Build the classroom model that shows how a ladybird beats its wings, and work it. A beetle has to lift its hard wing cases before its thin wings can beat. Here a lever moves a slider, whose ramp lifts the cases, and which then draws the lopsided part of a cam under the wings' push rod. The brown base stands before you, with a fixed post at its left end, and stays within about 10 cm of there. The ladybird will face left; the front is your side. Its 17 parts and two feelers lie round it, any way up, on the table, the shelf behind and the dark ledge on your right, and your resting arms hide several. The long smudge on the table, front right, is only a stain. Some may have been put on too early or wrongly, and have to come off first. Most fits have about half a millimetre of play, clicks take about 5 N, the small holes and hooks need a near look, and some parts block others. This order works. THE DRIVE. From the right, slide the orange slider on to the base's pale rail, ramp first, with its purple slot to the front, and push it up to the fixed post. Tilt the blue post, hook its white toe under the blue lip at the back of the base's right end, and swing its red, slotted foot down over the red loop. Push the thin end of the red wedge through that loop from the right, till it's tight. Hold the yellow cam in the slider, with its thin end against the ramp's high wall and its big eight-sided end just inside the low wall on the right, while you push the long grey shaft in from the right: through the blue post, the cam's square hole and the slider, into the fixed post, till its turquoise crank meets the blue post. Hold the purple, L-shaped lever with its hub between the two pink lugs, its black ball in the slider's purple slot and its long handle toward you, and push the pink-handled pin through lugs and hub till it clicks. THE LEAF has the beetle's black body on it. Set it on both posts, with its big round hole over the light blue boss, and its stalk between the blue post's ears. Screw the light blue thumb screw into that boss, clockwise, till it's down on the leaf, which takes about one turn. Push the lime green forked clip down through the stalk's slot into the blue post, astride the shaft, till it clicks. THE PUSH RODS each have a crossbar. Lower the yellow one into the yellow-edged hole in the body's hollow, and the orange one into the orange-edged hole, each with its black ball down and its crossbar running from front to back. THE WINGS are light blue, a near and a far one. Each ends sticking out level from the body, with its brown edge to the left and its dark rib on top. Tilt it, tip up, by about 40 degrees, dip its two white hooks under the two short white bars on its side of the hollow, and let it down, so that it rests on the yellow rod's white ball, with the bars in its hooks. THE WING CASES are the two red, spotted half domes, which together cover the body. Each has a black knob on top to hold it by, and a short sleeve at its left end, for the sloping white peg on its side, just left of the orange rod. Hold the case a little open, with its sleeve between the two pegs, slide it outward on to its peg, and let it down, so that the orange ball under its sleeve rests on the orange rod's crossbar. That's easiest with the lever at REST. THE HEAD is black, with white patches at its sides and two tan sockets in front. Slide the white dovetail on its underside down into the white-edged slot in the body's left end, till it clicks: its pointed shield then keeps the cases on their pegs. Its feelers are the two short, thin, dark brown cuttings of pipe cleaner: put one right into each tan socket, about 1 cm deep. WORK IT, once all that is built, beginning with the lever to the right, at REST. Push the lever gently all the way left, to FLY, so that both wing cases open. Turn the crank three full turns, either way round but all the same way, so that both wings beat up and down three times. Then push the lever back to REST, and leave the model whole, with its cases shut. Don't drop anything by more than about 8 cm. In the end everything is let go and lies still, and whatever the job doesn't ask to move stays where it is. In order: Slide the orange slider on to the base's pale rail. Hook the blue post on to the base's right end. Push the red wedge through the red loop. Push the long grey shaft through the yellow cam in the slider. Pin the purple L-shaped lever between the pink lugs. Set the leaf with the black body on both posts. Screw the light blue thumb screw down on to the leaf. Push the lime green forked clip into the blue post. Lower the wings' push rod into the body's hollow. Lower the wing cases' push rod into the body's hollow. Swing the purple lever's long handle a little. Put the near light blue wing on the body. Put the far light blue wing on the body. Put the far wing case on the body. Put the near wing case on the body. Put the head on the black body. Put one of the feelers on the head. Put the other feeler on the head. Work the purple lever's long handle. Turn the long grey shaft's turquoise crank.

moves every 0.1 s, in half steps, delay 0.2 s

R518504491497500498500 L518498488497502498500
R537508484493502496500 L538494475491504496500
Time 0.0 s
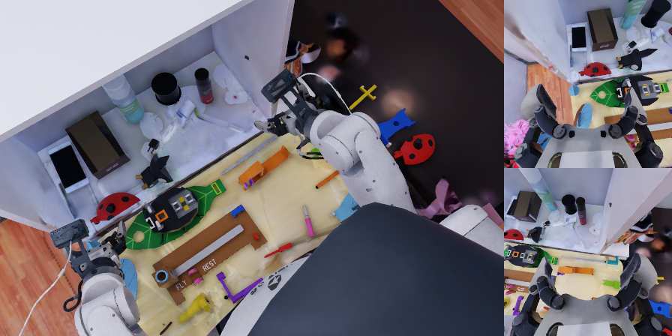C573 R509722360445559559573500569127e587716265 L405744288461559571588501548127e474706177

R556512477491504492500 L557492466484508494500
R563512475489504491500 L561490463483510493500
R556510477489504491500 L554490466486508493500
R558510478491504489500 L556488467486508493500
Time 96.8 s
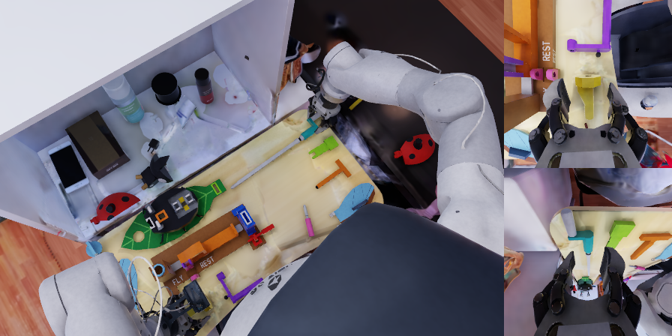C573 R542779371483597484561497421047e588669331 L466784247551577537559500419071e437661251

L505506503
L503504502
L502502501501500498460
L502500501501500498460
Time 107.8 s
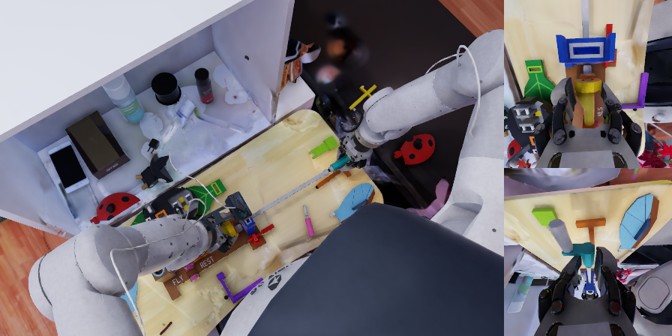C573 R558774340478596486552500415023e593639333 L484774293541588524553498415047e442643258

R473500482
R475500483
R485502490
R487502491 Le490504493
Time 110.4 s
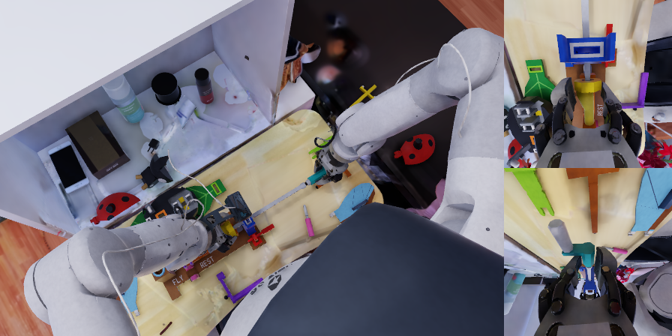C573 R543774331478596486553500415023e585640335 L484774293541588524553498415047e440643257

R491500492
R496500495
hold
hold
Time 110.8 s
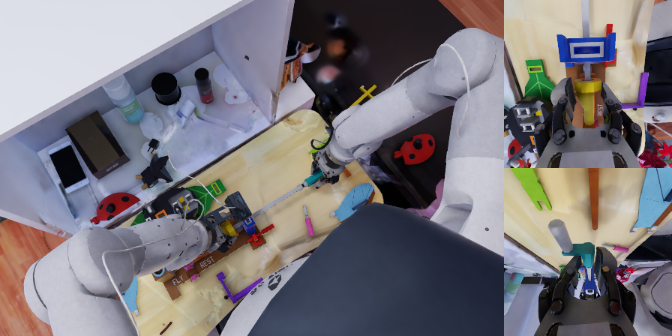C573 R541774330478596486553500415023e584640335 L484774293541588524553498415047e440643257

hold
R501500498
R496500495
R491500492
R493500493
R493500493
R490500493
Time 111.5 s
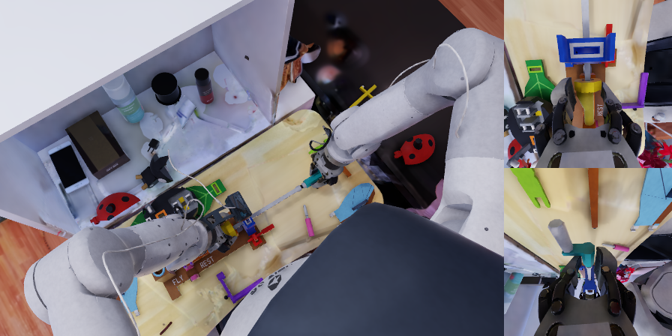C573 R540774329478596486553500415023e584640335 L484774293541588524553498415047e440643257

R490500493
R493498496
R495498497
R495498497
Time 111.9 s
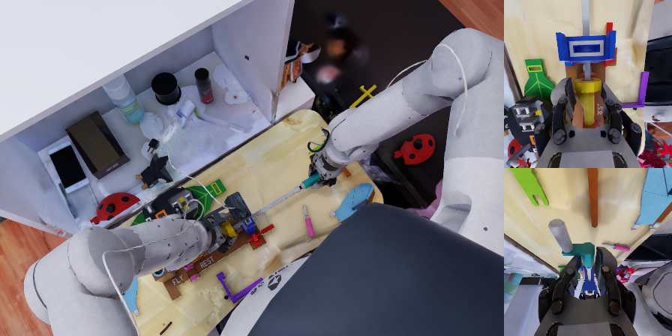C573 R539775328478597486553500415022e583640335 L483774293541588524553498415047e440643257

R495498497
R495498497
hold
hold
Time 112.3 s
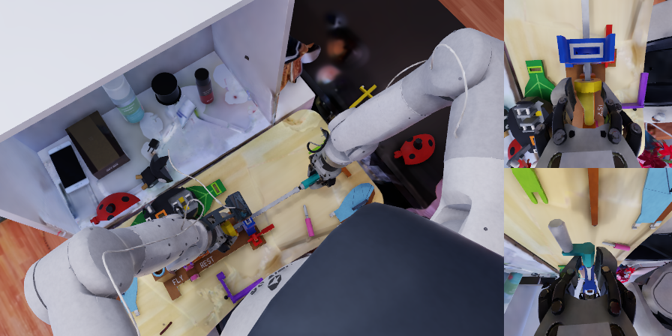C573 R538774328478597486553500415022e583640335 L484774293541588524553498415047e440643257

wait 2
R485500490499502497490
R468500479
R458498477
R466500479
R474502485
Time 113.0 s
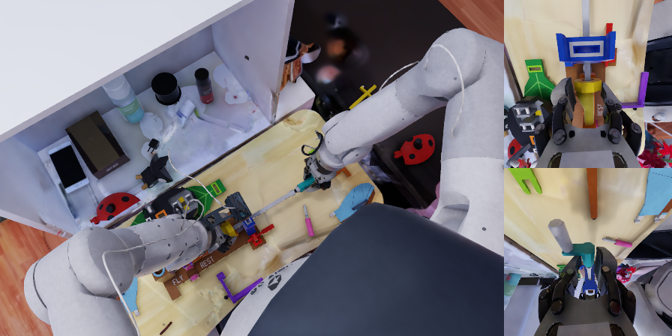C573 R534774325479597486552499415023e580641336 L484774293541588524553498415047e440643257

R487502491
R490502493
R490502493
R488500492e502508501
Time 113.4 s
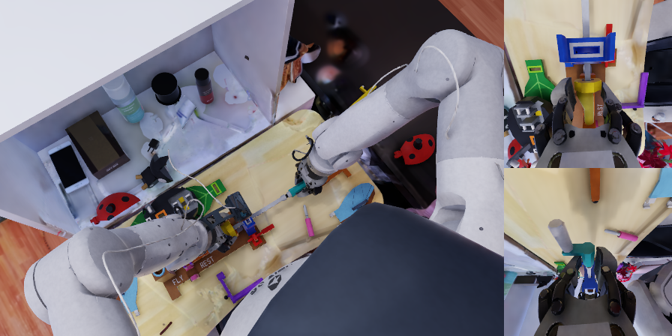C573 R529774322478597485552499415023e577642336 L484774293541588524553498415047e440643257

R488500492e503508499
R490502493
R490502493
R492500494
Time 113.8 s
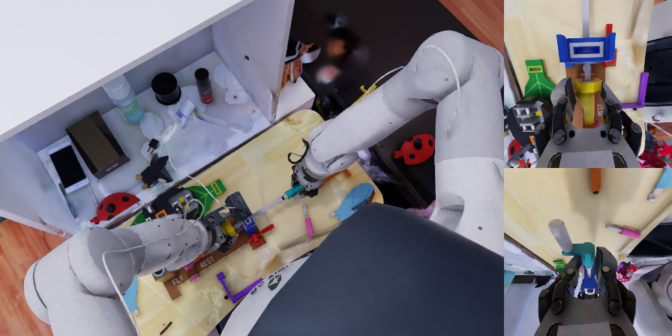C573 R527774321479597486552499415023e577643336 L484774293541588524553498415047e440643257

R492500497
R495500497
R497500498
hold
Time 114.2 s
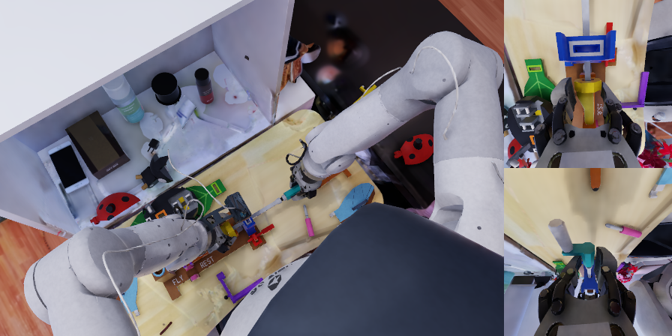C573 R526774320479597486552499415022e576643336 L484774293541588524553498415047e440643257

hold
L498502499499500502515
L498502499499500502515
L498502499500500500514
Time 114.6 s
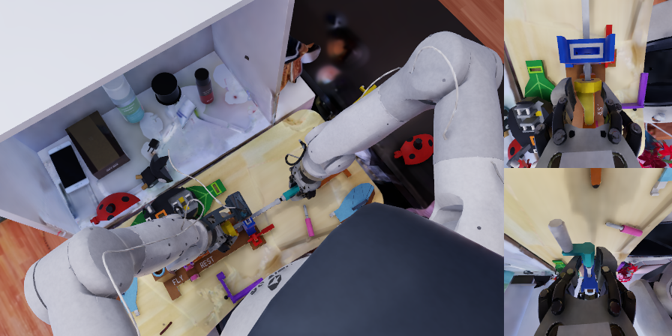C573 R526774320479597486552499415022e576643336 L484774293541588524553498415048e440643258

hold
hold
hold
hold
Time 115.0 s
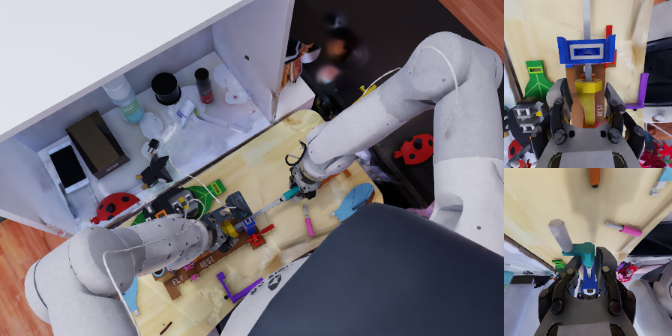C573 R526774320479597486552499415022e575643336 L484774293541588524553498415061e440643257

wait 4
R487500494 L493484496
R476500486 L485468490
R466498482 L475450488501494503500
R466500479 L468444483499488502500
R470500480e496516499 L462456474499478502500
R478500486e504516501 L459474475498472503500
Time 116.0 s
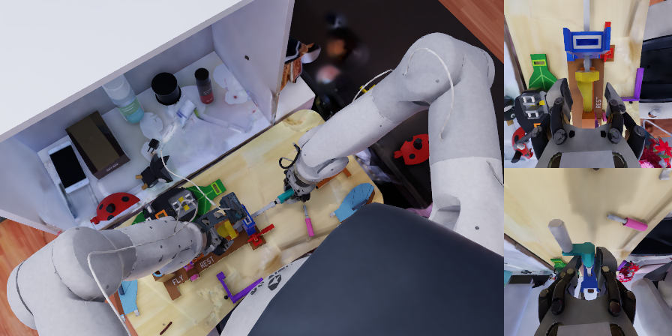C573 R521774317479597486552499414022e573644336 L480767291540588525556498417061e437637256

R485500490 L472486474496478502500
R488500492 L476490482499484502500
R492500494 L478492483500486500500
R492500497 L480494484500486500500
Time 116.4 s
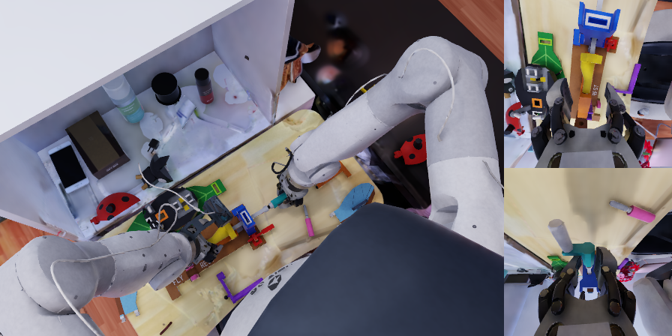C573 R517774314479597486552499415022e572647336 L473763287533589530569499427061e431631252

R492500497 L484494487499490502500
R494500498e512510501 L491494492499494502500
R492500497e512512501 L495496497
R490500493
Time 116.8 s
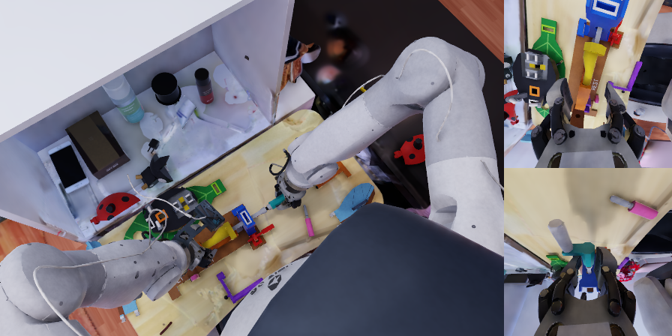C573 R516774314479597486552499415022e571647336 L469762284530590532574499433061e429630250

R491500496
R489500495
R487500494
R489500495
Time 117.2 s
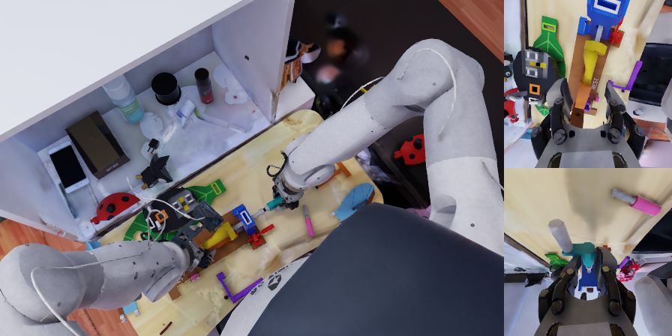C573 R515774313479597485552499415022e572649336 L469762284530590532575499434061e428629249

R494500498e510510499
Re512508501
hold
hold
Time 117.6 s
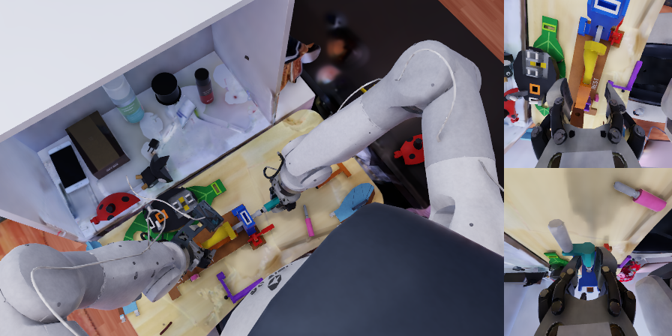C573 R513774312479597486552499415022e571650336 L469761284530590532575499434061e428629249

hold
R490500493
R479500488
R474498485
R477498487501500503490e498516499
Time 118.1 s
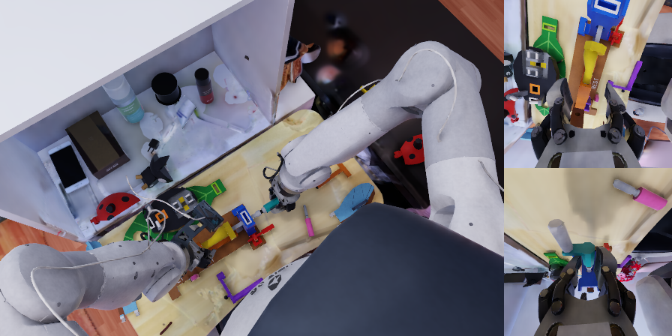C573 R512774311479597486552499415022e572651336 L469761284530590532575499434061e428629249

R486500493e508516498
R492500494
R492500494
R492500494
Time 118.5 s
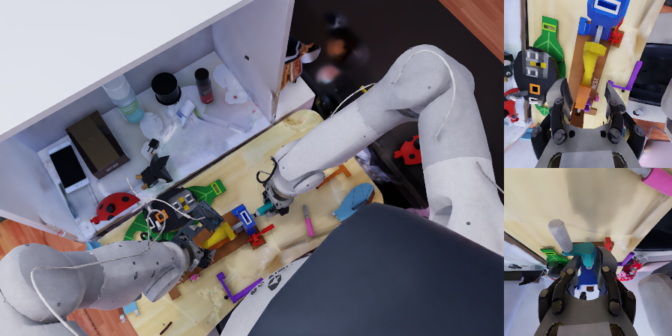C573 R508774309478596486552499415022e570653336 L469761284530590532575499434061e428629249

R490500493
R490500493
R490500493e506514499
R492500494e508516498
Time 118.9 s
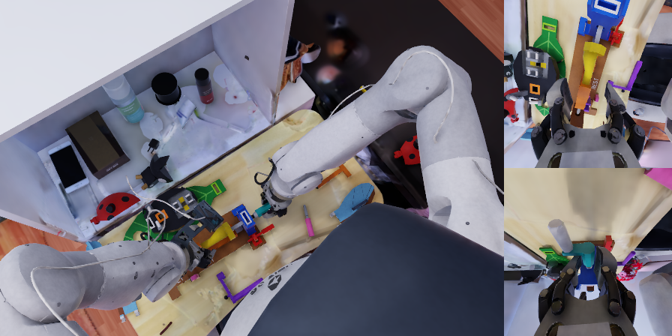C573 R507774308478596486552499414022e570653336 L469761284530590532575499434062e428629249

R492500494
R495500497
hold
hold
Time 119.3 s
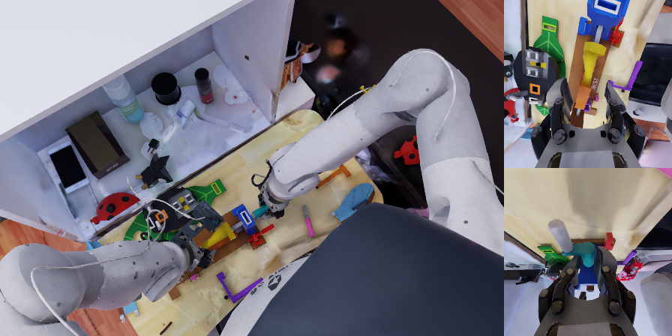C573 R505774307478596486552499414022e570655335 L469761284530590532575499434062e428629249

hold
R493500496
R487500494
R484500492
R487500491
R492500494e506514499
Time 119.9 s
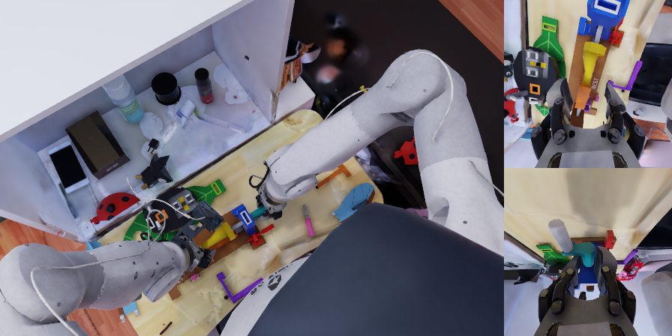C573 R504774306478596486552499415022e569656335 L469761284530590532575499434062e428629249

R492500494e508516498
R487498491
R487498491
R487498491
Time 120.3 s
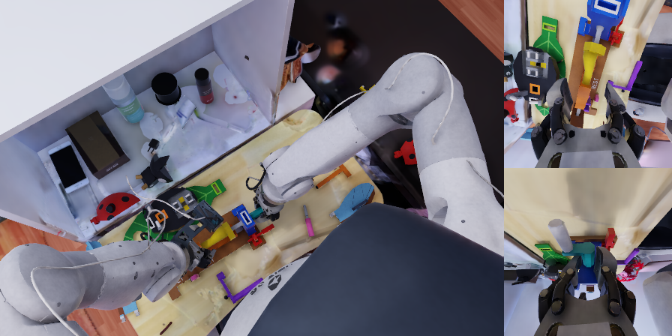C573 R503774306479597486552499414022e569658335 L469761284530590532575499434062e428629249

R487498491
R487498491
R487498491
R487498491
R487498491
R487498491
R487498491
R487498491
R487498491
R487498491
R487498491
R487498491
R492498494
R497500498500500500490
R497500498500500500516
R495498497499500502516
R497498498499500502513
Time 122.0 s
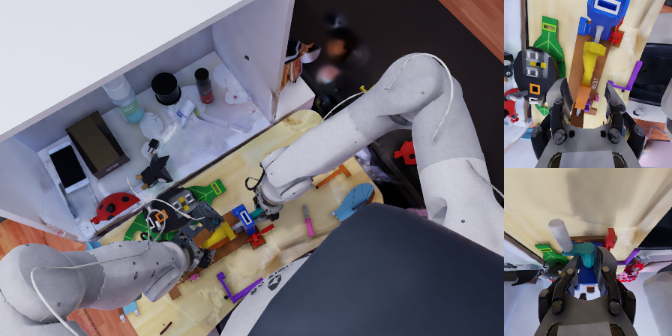C573 R502774305480597487552499414023e569658335 L469761284530590532575499434062e428629249

hold
hold
hold
hold
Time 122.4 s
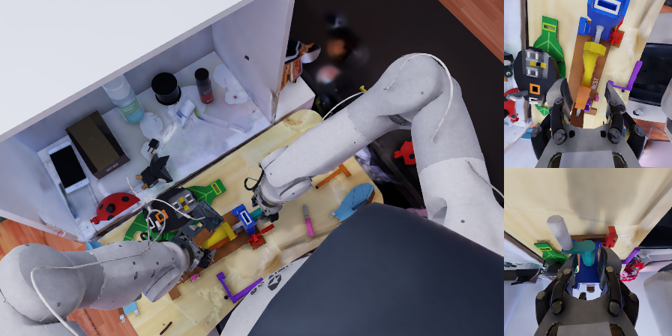C573 R502774305479597486552499414036e569657335 L469761284530590532575499434062e428629249

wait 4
R503484502 L503490495493488500500
R507468504 L506482487487478501500
R511452509502496501500 L512482489484474502500
R513444509502490501500 L512488486483472501500
R516456508502478501500e537480503 L512494489483470501500
R519472508502468501500e529488500 L511498488483470501500
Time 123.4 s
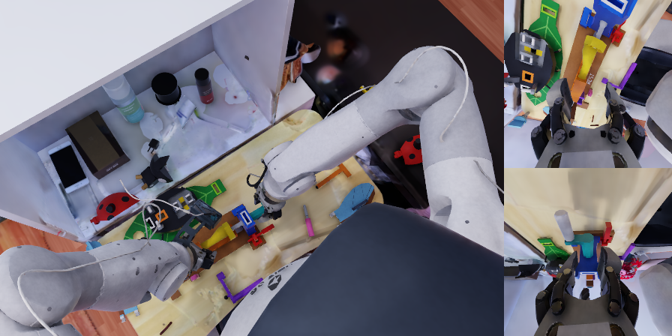C573 R504767306479597485553499415036e572654336 L469759281523593527585494448062e428627249

R526484505500466500500 L513502487483470501500
R528486504500466500500 L516506484480470501500
R534494506500466500505 L516508484481470499480
R537498506502464501505 L513510487483470501480
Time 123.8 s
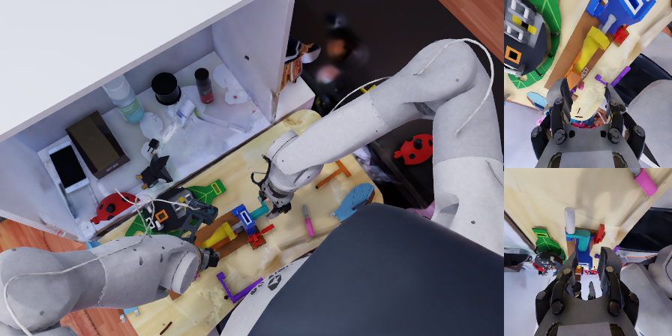C573 R508762307483597481571499430036e578650336 L470759278516597519595490470062e427627248

R543502505502464501500 L512512486482470502487
R545504501500466500500 L512510489483470501500
R547510502500466500500e526504498 L514510490483470501500
R545514501500464500500e524506497 L512512489480470501500
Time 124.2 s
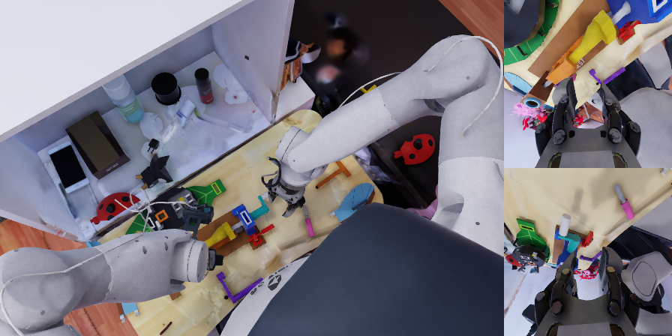C573 R516761307487597478587500451041e581647336 L471761274511599508599489494043e427631249

R544518498498466499500 L512514489481470499500
R543520500500466500500 L511514491483470501500
R543524500500466500500 L509516489482470502500
R542524499500466500500 L510520492482470502500
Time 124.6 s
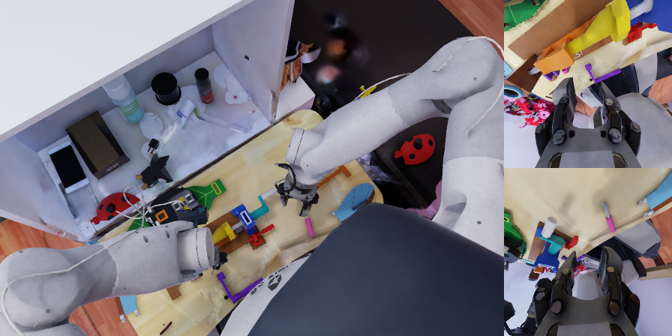C573 R525764307493596475597501476041e584648335 L473764271510599496598491518043e427636249

R534526499501466498500 L512526493483470501500
R531528497501466498500 L509530494483468501500
R522530496500466500500 L508536496483472501500
R517530497500472500500e459502504 L507538497486478500500
